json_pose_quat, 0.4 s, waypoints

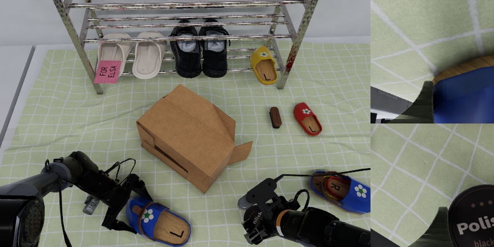R 183 -132 73, 33 20 -92, 53 -85 0, 69. L 212 165 23, -27 -57 -78, 91 -42 -1, 83. Camera 6 50 777, 54 -2 -84, -3 -100 0
{"right": {"position": [0.183, -0.132, 0.073], "rotation": [0.054, -0.942, -0.271, -0.192], "gripper": 0.069}, "left": {"position": [0.212, 0.165, 0.023], "rotation": [0.177, 0.793, 0.511, -0.282], "gripper": 0.083}}

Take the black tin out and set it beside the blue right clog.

{"right": {"position": [0.198, -0.215, 0.063], "rotation": [0.023, -0.969, -0.139, -0.203], "gripper": 0.028}, "left": {"rotation": [0.177, 0.792, 0.511, -0.282], "gripper": 0.043}}
